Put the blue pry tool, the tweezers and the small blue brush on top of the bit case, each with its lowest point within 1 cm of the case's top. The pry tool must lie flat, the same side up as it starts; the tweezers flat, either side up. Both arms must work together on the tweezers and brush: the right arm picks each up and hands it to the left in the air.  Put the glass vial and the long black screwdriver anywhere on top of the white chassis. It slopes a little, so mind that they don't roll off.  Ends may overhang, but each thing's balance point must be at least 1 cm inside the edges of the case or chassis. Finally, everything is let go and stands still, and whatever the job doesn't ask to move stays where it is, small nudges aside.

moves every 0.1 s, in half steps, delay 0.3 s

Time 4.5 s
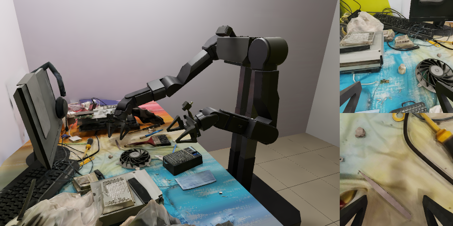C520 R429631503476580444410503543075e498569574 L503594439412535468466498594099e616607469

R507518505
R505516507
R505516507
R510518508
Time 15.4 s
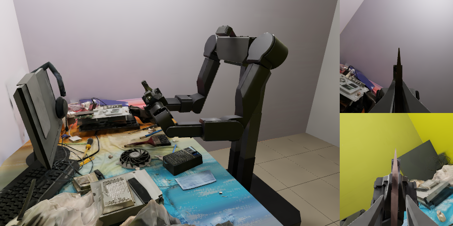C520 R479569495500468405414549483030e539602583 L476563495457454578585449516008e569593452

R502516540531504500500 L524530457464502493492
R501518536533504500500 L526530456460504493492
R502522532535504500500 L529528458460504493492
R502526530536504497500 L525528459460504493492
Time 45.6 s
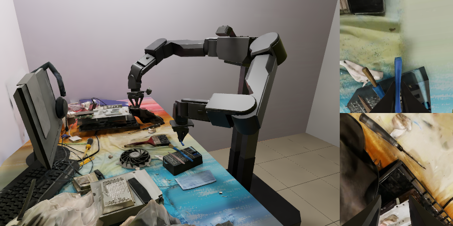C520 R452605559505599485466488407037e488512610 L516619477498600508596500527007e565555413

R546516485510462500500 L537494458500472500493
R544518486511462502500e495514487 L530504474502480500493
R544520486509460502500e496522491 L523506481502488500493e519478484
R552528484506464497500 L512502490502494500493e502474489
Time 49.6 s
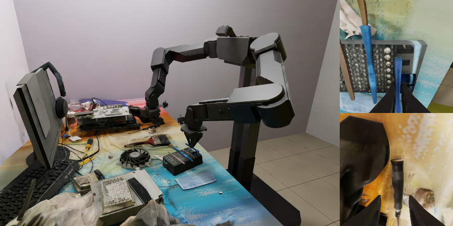C520 R475629556501599513550511414037e485528601 L527621462494600508581500558007e577543403

R493516493 L495514505
R497510493 L495512507
R497508494500498502496 L496512509
R499508494 L498512509
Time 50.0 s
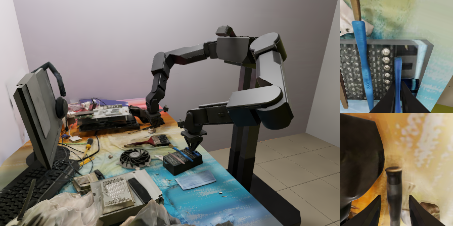C520 R476635556503599514550510414037e486534601 L527625461495600508581500558007e577545403

R499510494500498502492 L499508506500500500519
R497508494500498502494e504516499 L500504500498500500519
R497508496500498500484e504516501 L498502500498500500515
R500508498500502500487
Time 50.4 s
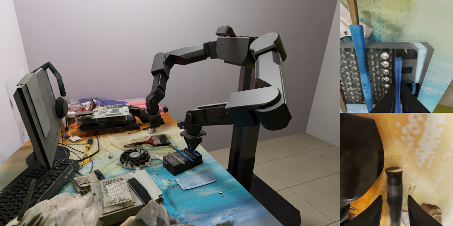C520 R476636556502599513550511414032e486535601 L526626462495600508582500558009e576546404

R496504503502502502478 L500492500
R496504503502500500481 L502484498
R496502501502500500482 L506456501
R493500503502500502482 L511430504
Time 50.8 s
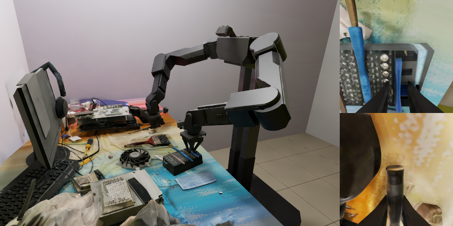C520 R476637555501599513551510415018e487536601 L526626462495600507582500558024e576546404

R493490503500498502482 L511410506
R494484503 L512408498
R493484505 L510440500
R490460502501492504490 L506456501
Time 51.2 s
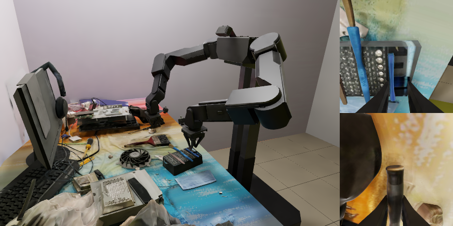C520 R476637555502599513551510415018e487536601 L528620464497600507582499557024e576544403

R491438504503486504490 L510462498
R482422503501482506490 L505466495e504464489
R483424505501482508490e501450526 L501478494e499466492
R489432508503482506490e505458528 L507488493
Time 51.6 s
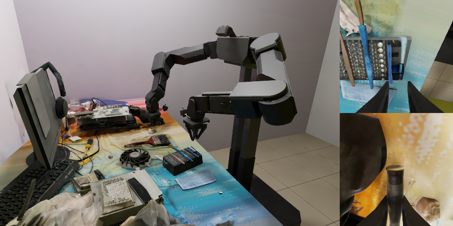C520 R475631555501599513553511416018e486533603 L530610464496600507582499557024e578540401

R489436508500484502490 L509492496
R474428503499482506490 L510492498
R467426508500482508490 L509494496
R468434516501482506490 L506496497e497480496
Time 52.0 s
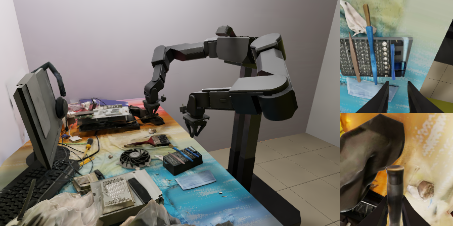C520 R473617557497599515563513423018e487522608 L529607464494600507582501557024e577536400

R465438519503484506490 L504496497e491478498
R459440518503486507490e514470530 L499494496
R451444519501484508490e516476532
R445446521499486506490
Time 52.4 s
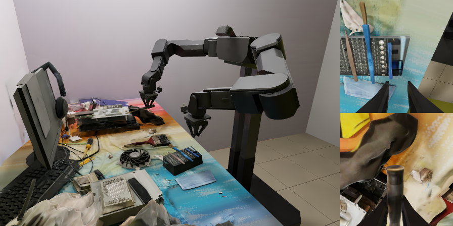C520 R467603558493599512572514432018e489512613 L530607464495600507582500557024e578535400

R435442524502490510490
R429444524500490510490
R430454527501488508490 Le490484500
R427458532504490509490 Le490482500
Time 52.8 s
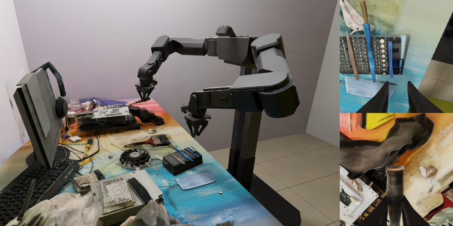C520 R461593561489599512581516443018e491507618 L530607463495600507582500557024e577533400

R420462531502490510490
R419468534501488508490
R417472536502492510490
R415480534502492510490
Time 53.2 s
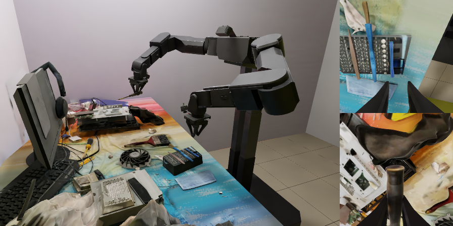C520 R450584564484598510587519454018e493502620 L530606463494600507582501557024e576531400

R416490532503488507490
R418496530503490507490
R422512527503488507490e482520469
R424526531505488507490e479528465 Le490486502
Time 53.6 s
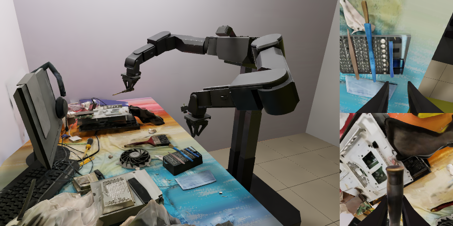C520 R436580570480598507591521464018e493501619 L530606463495600507582500557024e576531400

R433536525503492506490 Le490486502
R441540519505488507490
R448546514503486506490
R457554518505490503490
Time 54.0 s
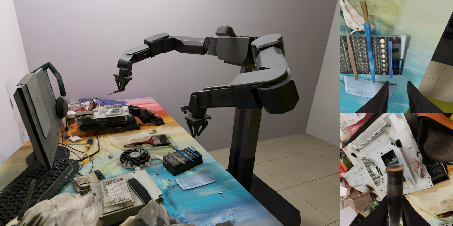C520 R423583575475597505594525475018e490504614 L530606463495600507582500558024e576530400

R475540517506496501490
R482530514507496503490
R483530507505492503490
R486532503504494501490
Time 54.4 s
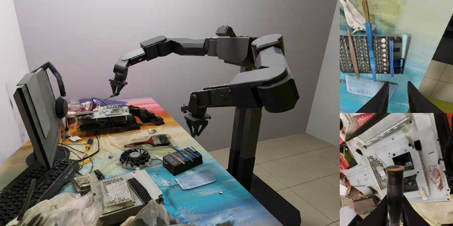C520 R414591577472596502595528485018e487508607 L530606463495600507582501558024e575529400

R491536504504494501490
R493528503504496501490
R493518505506498501490
R492516501504496501490
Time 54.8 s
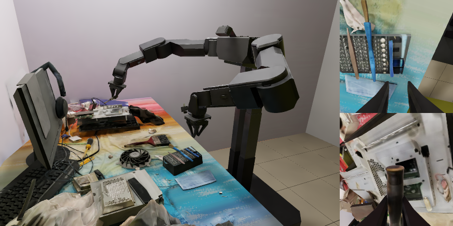C520 R411596579470595500595530489018e485511604 L530606463495600507582500558024e575529400

R493518497504496501490 Le492488501
R496522501506496501490e493504473 Le492488501
R498522500504494501490e493504473
R496512501506496501490
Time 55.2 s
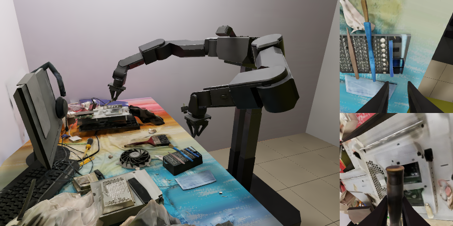C520 R410599579469595500595531491018e485513602 L530606463495600507582500558024e575529400

R494500499
R493498495
R495500497
R495500495
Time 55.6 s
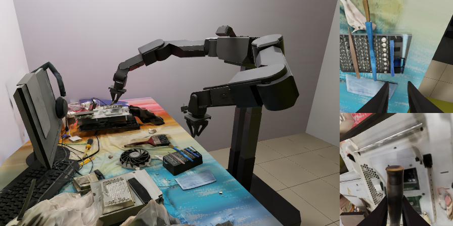C520 R411603580470595500595530494018e484514599 L530606463494600506581501558024e575528400

R495500497
R497500494
hold
hold
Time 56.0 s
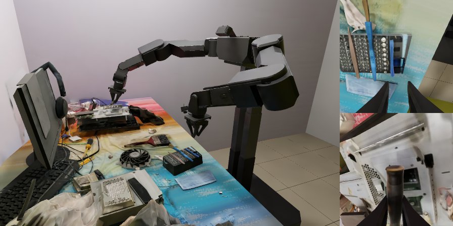C520 R410603580469595501595531494018e484514599 L530606463495600507581501558024e575528400

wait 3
R502508498
R503516495
R507530495
R511544494500502498490
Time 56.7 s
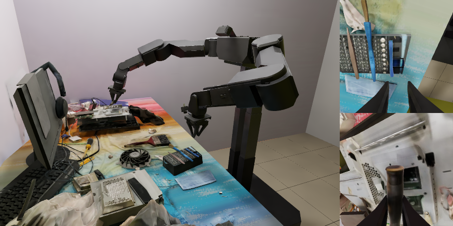C520 R410603579469595502595531494018e484514598 L530606463495600507582500558024e574528400

R513548495
R509542496
R504524497
R502512500
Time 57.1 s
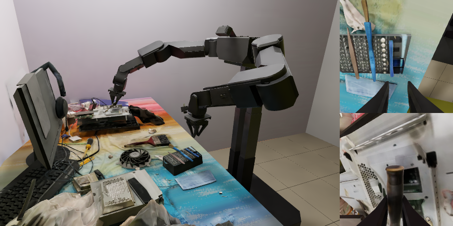C520 R411608578468595502595532494018e483517596 L530606463495600507582500558024e574528400

R500506502
R500504502
R502506502
R502506500
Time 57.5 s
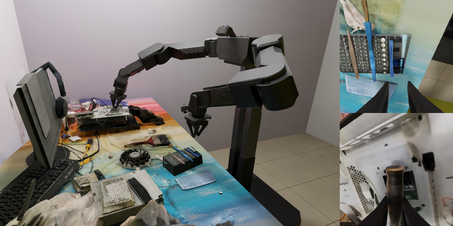C520 R411612578469595502595531493018e483520595 L530606463495600507582500558024e574528400

R502506500500500500516
R502504500500500500516
R502502500500498500514
hold
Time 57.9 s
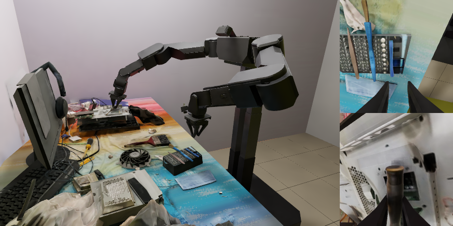C520 R411612578468595502595532493018e483520595 L530606463495600507582500558024e574528400

hold
hold
hold
hold
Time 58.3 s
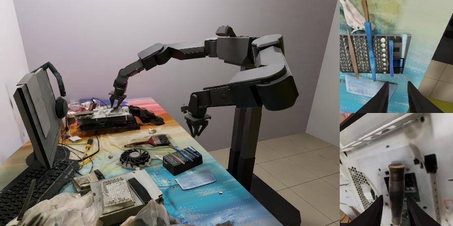C520 R411612578468595502595532494032e483520595 L530606463495600507582500558024e574528400

hold
R504492501
R506482501
R511456504
R510428508
R513410506
R520412500
R519436494
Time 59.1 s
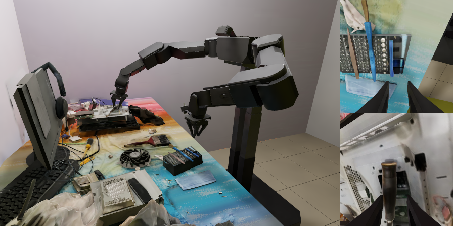C520 R414609578470595504595531495032e484517598 L530606463495600507582500558024e574528400

R513454495
R507474497
R502484500
R494488501
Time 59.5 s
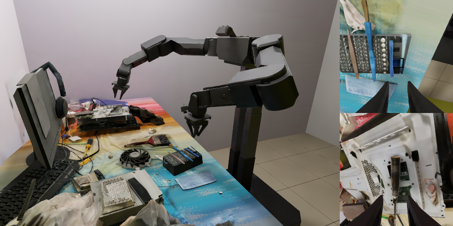C520 R417596579469595503595531495032e487508608 L530606463495600507582500558024e574528400

R494488501
R493488503
R494490503
R496494503
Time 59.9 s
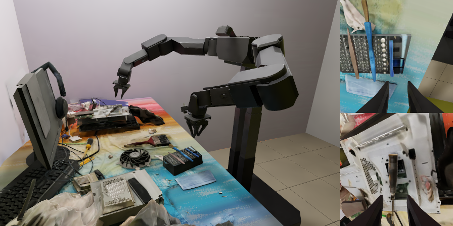C520 R418595579469595503595531495032e488506609 L530606463495600507582500558024e574528400

hold
hold
hold
hold
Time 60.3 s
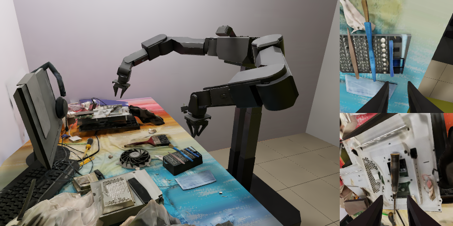C520 R418594579469595502595531494032e488506610 L530606463495600507582500558024e574528400

hold
hold
hold
hold
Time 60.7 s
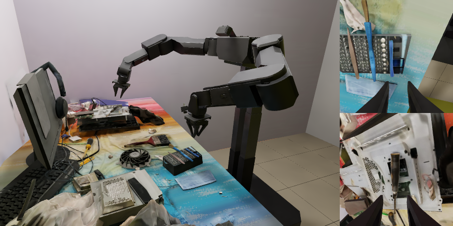C520 R418593579469595502595531494032e488506610 L530606463495600507582500558024e574528400

hold
hold
hold
hold
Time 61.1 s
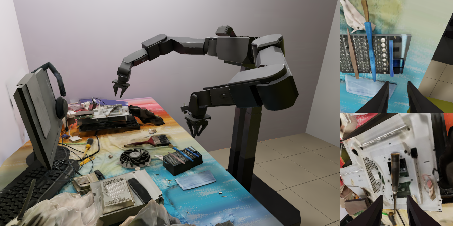C520 R418593579469595502595531494032e488506610 L530606463495600507582500558024e574528400

hold
hold
hold
hold
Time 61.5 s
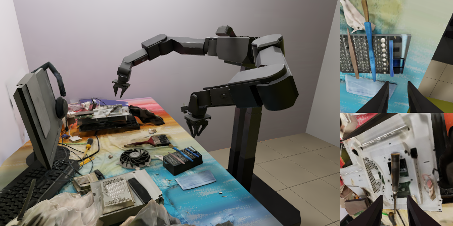C520 R418593579469595502595531494032e488506610 L530606463495600507582500558024e574528400

done
